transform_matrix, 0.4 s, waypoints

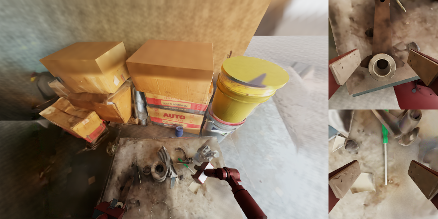R 432 -236 77, 24 23 -94, 70 -71 1, 74. L 249 292 97, 39 -11 -91, -28 -96 0, 74. Base. Camera 228 -1 1014, 66 0 -75, -1 -100 0
right matrix: 0.669 0.702 0.244 0.432 0.662 -0.712 0.234 -0.236 0.338 0.005 -0.941 0.077; gripper: 0.074
left matrix: 0.875 -0.283 0.394 0.249 -0.259 -0.959 -0.114 0.292 0.410 -0.002 -0.912 0.097; gripper: 0.074
base: 0.000 0.000 0.000

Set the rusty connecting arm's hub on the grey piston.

right matrix: 0.669 0.702 0.244 0.432 0.662 -0.712 0.233 -0.236 0.338 0.005 -0.941 0.077
left matrix: 0.877 -0.276 0.393 0.280 -0.249 -0.961 -0.118 0.282 0.411 0.006 -0.912 0.034
base: 0.001 -0.001 0.000
